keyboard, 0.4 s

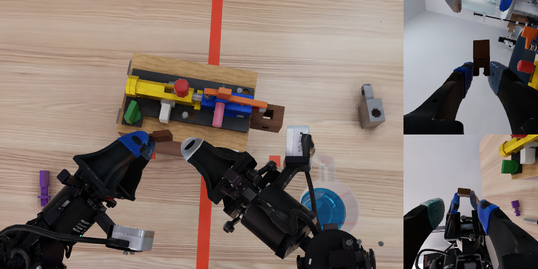R -12 545 117, -73 25 64, 25 96 -9, 37. L -67 563 136, 70 -17 70, 24 97 0, 17. Camera 819, 0 97 24, 100 0 0

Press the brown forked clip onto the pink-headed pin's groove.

R> x1 L> r1 x17
